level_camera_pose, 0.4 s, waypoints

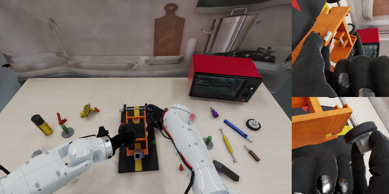R 10 618 500, -49 -10 86, 13 -99 -4, 18, tips -1 -141 190, 4 -169 185, -4 -127 90, 6 -125 86, 10 -127 69. L -93 621 369, -16 64 75, 96 -9 28, 1, tips -9 154 183, -12 156 173, -11 134 94, -1 132 79, 10 126 67. Camera 699, -1 73 68, 100 2 0
R502654375451490586513401496018t500500500i500500500m500500500r500500500l500500500 L477655342484564575596491528001t500500500i500500500m500500500r500500500l500500500

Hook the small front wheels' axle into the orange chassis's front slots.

R503655373451490586513401496000i500499500 L477655342484564575596491528000i500501501
